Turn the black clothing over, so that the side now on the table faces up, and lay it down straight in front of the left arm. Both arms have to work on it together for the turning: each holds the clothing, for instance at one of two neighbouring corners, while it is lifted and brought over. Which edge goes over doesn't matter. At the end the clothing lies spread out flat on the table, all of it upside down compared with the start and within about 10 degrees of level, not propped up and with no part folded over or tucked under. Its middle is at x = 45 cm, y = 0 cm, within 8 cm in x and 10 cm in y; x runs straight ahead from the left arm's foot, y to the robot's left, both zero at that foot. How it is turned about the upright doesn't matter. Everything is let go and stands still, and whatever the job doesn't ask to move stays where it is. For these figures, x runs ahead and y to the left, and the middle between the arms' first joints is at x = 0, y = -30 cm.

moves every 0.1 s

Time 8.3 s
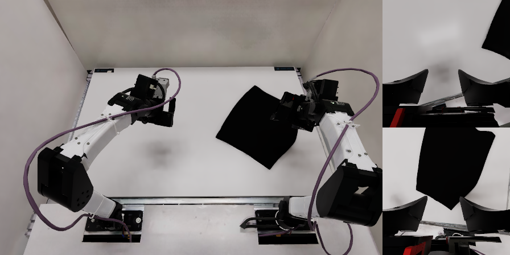C559 R585676362488580559593530477086 L466677364521581554596493473087

R497501508500501499489 L509501501500501500490
R493502516500502499489 L517502502501501500490
R488504530500503498492 L530504504501502500492
R484502542501504497500 L542504507502503499500
R485495552504506496500 L548501511504502498500
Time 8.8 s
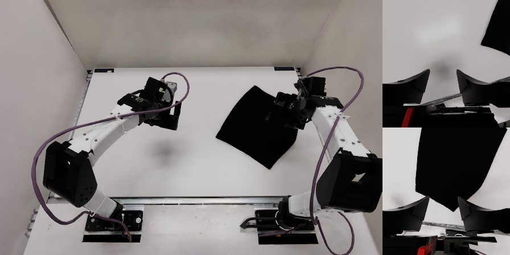C559 R581681366489584554593528476076 L471681362522584550595494470077

R486492556506507496500 L550496516507502497500
R487492556507509496500 L550493518508501497500
R486494555506509496500 L550493518509501497500
R485497554506509495500 L550495518508501497500
R485497554505509495500 L550498517508501496500
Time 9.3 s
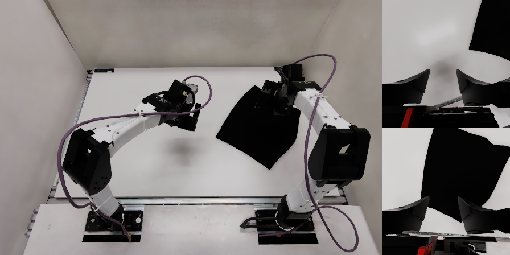C559 R573684384497584554593523470076 L490685364525583550593495463077

R486498553505510495500 L550498517508501496500
R487500553505510495500 L550500516508501496500
R487503550505511494500 L551501516508502496500
R486505547504511494500 L551501516508503496500
R486508545503512494500 L550504516509503496500
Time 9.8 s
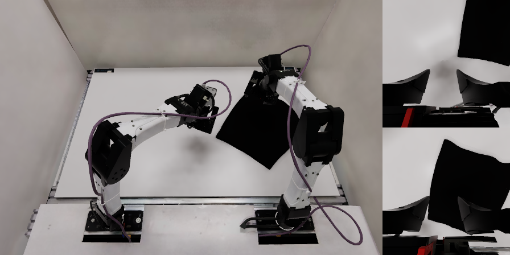C559 R567689402506583555591517463076 L507691367528581551590496457077

R487511544502512493500 L549507515509504495500
R488513541502513493500 L548509514509504495500
R490518536501513492500 L546512514509506495500
R492521530500514492500 L544512515510506495500
R496513520501511493500 L534504514509505495500
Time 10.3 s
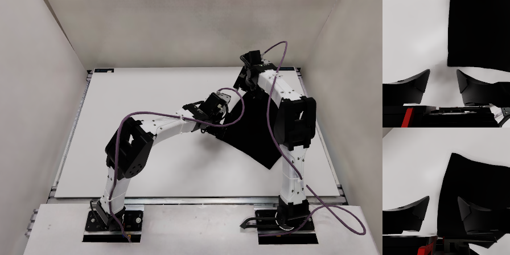C559 R561698417519583553587511453076 L520701368532580551587497450077

R499513515501511493500 L528503513509505496500
R501511511501510493500 L525501513509505495500
R501504512503509495500 L523497512509505495500
R500508508502506496500 L519502509508504496500
R501509503502504497500 L515505506506503497500
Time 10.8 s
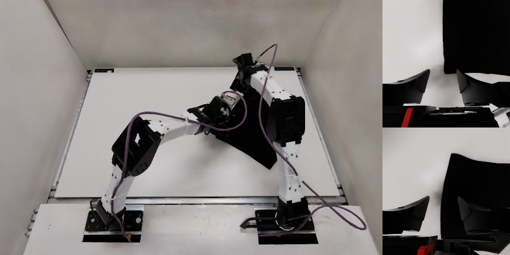C559 R561704419526582550584506446076 L525704370537576554585497447077

R501507504502503498500 L512507504505502498500
R501509504502503498500 L508512502503501499500
R501511503502502498500 L506513500
R501513503502502498500 L506513500
R501512503502502498500 L506510500
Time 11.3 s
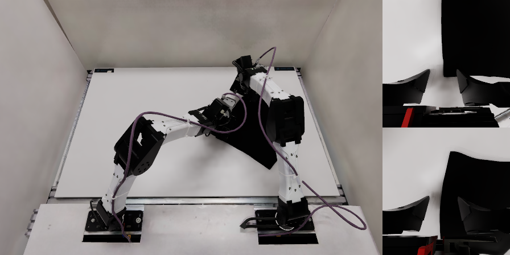C559 R561707419527582550584506445076 L525708371537575554584497446077

R500509504502502498500 L506509500503501499500
R500509505503502498500 L506510500503501499500
R500510504502502498500 L506509500
R500509503502502498500 L507506501
R500506504502502498500 L506505500
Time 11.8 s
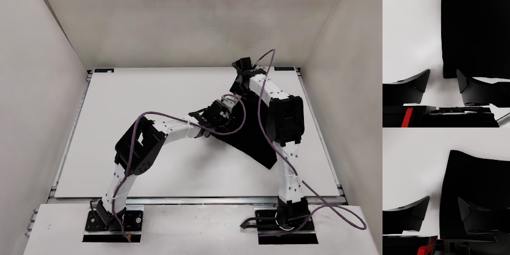C559 R561709419527582550583506445076 L526709371538574555584497446077

R500504503502502498500 L505505499
R500504503 L505505499
R500505503 L505505499
R499505503 L504506499
R499505503 L504505499
R500505502 L504505499
R499504502 L504505498
R500504502 L504506499
R500504502 L504505498
R499504502 L504505498
R499504502 L504505498
R500506502501501498476 L505507497501501501475
R500508501501501498476 L506509496501501501475
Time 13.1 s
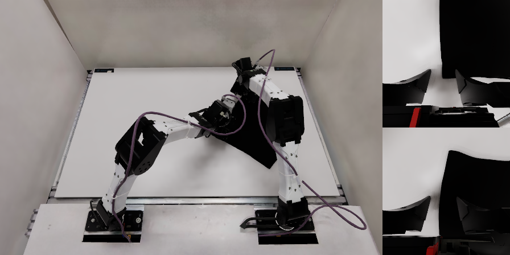C559 R561709419528582551583506445061 L527709371539573556584496446062

R499510501501501498465 L506510496501501501464
R499511500501501499480 L504512496501500501481
R498511500501501499470 L503512496500500501470
R498512497500500500482 L501514495500500502483
R499512496499501500469 L500513496499500503470
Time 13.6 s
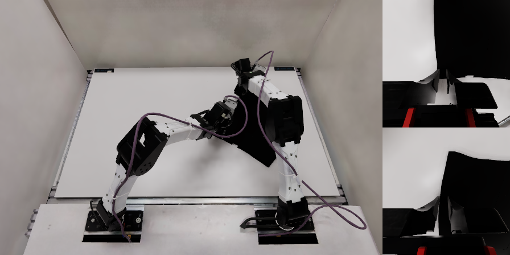C559 R561710421528579554583508445016 L529709371540571557584497446016

R501512493497501499480 L499514495498500503480
R502513492496501499488 L500513494498501502488
R502512491496501499491 L500512494498501502492
R503512492496501499491 L500511493498501502492
R503512492496501499491 L500511493498501502492
R503511492496501499491 L500512493498501502492
R502511492496501499491 L500511493498501502492
R502511492496501499491 L500511493498501502492
R502512492496501499491 L500511493498501502492
R502512492496501499491 L500511493498501502492
R502511492496501499491 L500511493498501502492
R502511492496501499491 L500511494498501502492
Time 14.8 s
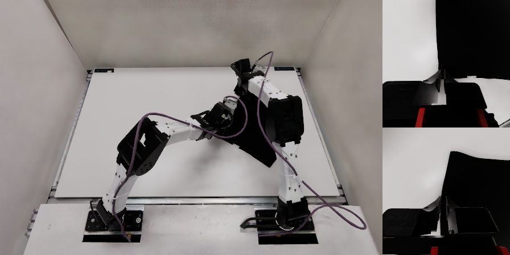C559 R560710422528579555583508445010 L528710372539571558584497446009

R503511492496501499491 L500510494498501502492
R503512492495501499491 L499510494497501502492
R502511492495501499491 L499509495497501502492
R502511492496500499491 L499509494497501502492
R502511492496500499491 L499509494497501502492
R502511492496500499491 L499509494497501502492
R502511492496500499491 L499509494497501502492
R501511492496500499491 L499509494497501502492
R502511492496500499491 L499509495497501502492
R502511492495500499491 L499509495498501502492
R502511492495500499491 L499508495498501502492
R502511492495500499491 L499508495498501502492
R501511492495500499491 L499508495497501502492
R501502493495500498491 L498500496497500501492
R499494495495499498491 L498491497497500501492
R499473497496499499491 L495470499498499502492
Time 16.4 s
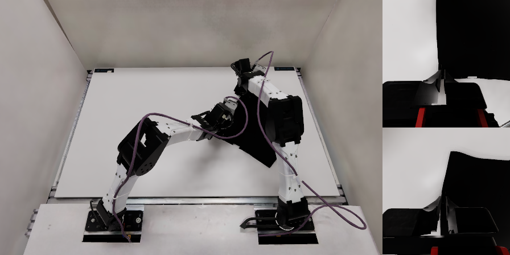C559 R561709421528580553583507445010 L528710371539572558584498446009

R498454500497499500491 L491449501498499503492
R498436501503503505491 L484431507503503507492
R499425503508508510491 L479414513508507510492
R500443503509507509491 L480423513509507508492
R498437503513510512491 L478421515513510509492
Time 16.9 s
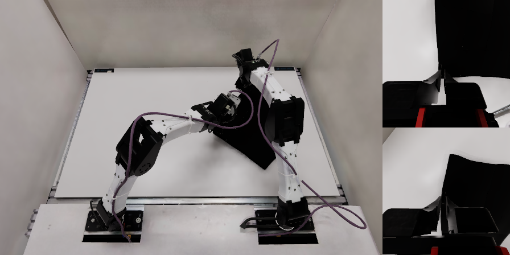C559 R559699419527583549580509441010 L525700371532578554581507441009

R500430504517512514491 L477420518516511509492
R501435506517510512491 L482429517515509507492
R503431506520512514491 L482424519518511507492
R502445508517509510491 L487432516515509503492
R501444508519511513491 L484427518518511505492
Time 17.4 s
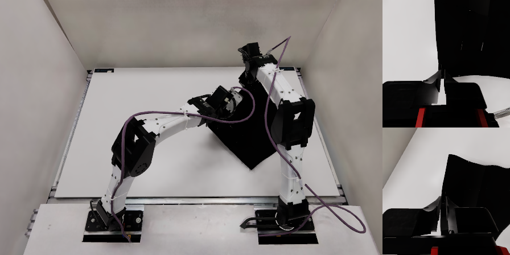C559 R560688416524582552572520434009 L520692374528577557572522434009

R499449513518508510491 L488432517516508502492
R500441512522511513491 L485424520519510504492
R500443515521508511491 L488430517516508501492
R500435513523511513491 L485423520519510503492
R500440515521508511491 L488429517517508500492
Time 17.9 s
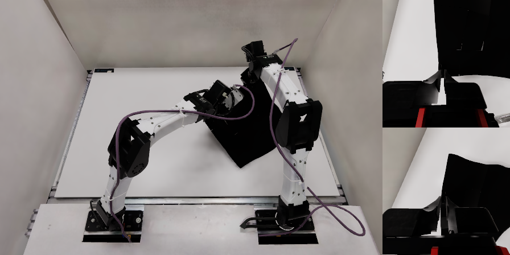C559 R560681415523579556562533429007 L516685378527575561560537429007

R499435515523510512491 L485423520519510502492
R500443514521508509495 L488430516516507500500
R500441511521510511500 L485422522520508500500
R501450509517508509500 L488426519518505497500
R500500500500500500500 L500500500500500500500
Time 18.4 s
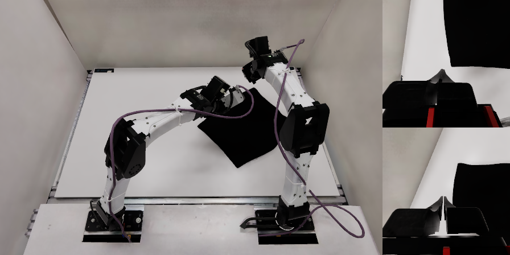C559 R559672417521574564553547429000 L514679380528573563546547425000

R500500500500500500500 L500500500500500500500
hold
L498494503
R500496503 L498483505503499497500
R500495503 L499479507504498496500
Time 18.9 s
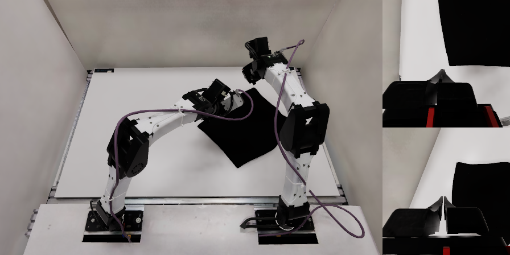C559 R559674416521575563553546428000 L513684378525576560545545423000

R500495503 L499479506504499496500
R500495503 L497484512500497494540
R500495503 L496489518496496492540
R500495503 L494498525490493490540
R500495503 L493505530486491488539
R500495503 L491513529482489487535
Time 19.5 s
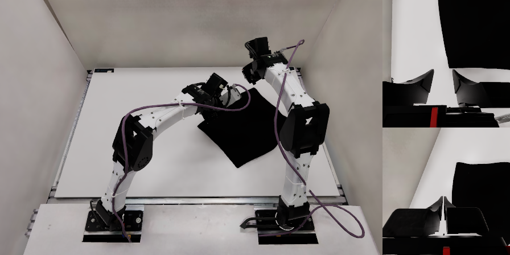C559 R559674416521575563553546428000 L513689384527581552550535420064

R500495503 L492518522479490487522
R500495503 L497520514478491487500
R500495503 L500517509480492487500
R500495503 L501512505483493488500
R500496503 L502507501489495491500
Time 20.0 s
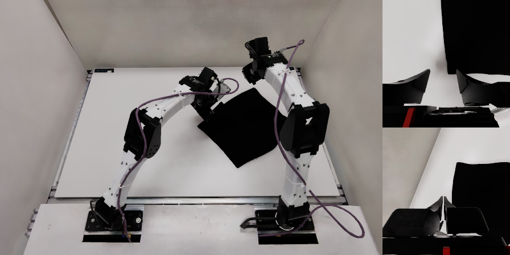C559 R559674416521575563553546428000 L510703389530590532560509421076

R500495503 L503500502495496492500
R499495503 L503494505500497493500
R500496503 L502494507502497494500
R500496503 L502495509503497495500
R500496503 L502492511504497495500
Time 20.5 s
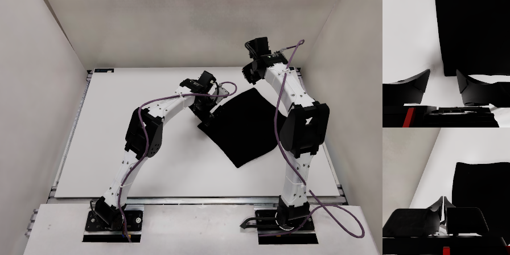C559 R559674416521575563553546428000 L510708387530591527561503421076

R500495503 L503488513505497494500
R499496503 L503491512504498495500
R500496503 L502493511504498495500
R500496503 L502491511504498495500
R500496503 L502491511504498495500
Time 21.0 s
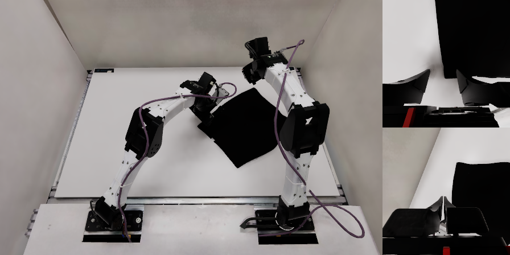C559 R559674416521575563553546428000 L510710387531591528561503421076

R500496503 L501488511504498495500
R500496503 L501488510504498495500
R499496503 L501487510504498496500
R500496503 L501487510504498496500
R500497502 L500486510504497496500
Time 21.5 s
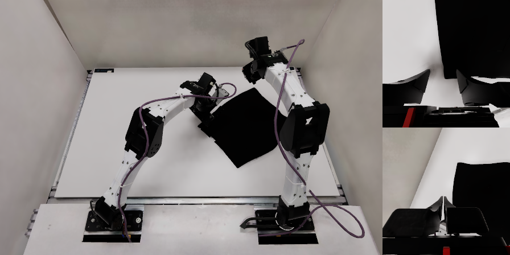C559 R559673417521574564553547429000 L510710387532591528561503421076

R500498501 L500486510504497496500
L500486510504498496500
L500486510504497496500
L500486510504497496500
L500486510504497496500
L500486510504498496500
L500486510504498496500
L500487510504498496500
L500486509504498497500
L500486509504498497500
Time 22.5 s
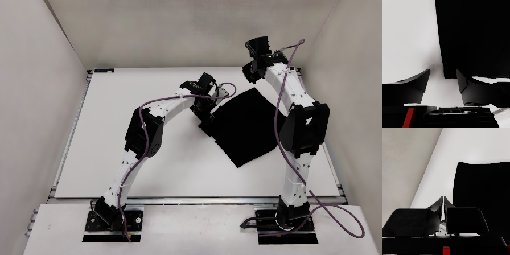C559 R559673417521574564553547429000 L511710387533590528561502421076

L500486509504498497500
L501488507504498497476
L502489505504498497476
L502491504504498498464
L500492504504497499481
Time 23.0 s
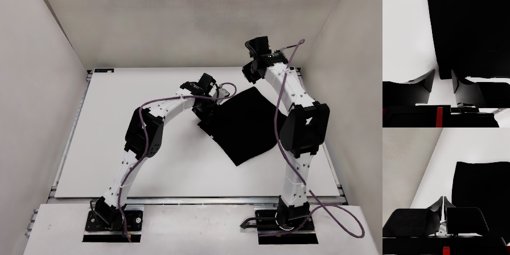C559 R559673417521574564553547429000 L513711387535590527561500421042

L500492503504497500470
L498494503504497500483
L497493504504498501469
L498494502502498500479
L498494500501499500487
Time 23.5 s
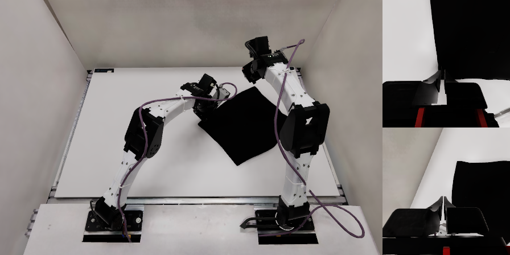C559 R559673417521574564553547429000 L513710388535589530562502422010

L498494500501499500491
L498494500501499500491
L498493500501499500491
L498493500
L498493500
L498493500
L498493500
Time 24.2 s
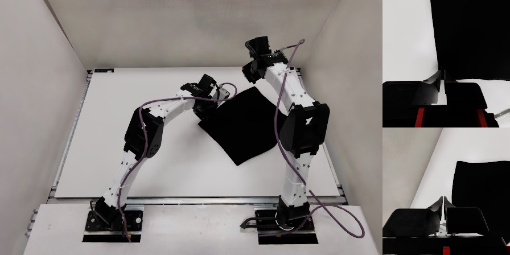C559 R559673417521574564553547429000 L513711388535589531563502422010

L499493500
L499493500
L499493500
L499493500
L499493500
L499493500
L499493500
L499494500
L499494500
L500495500
L500495501
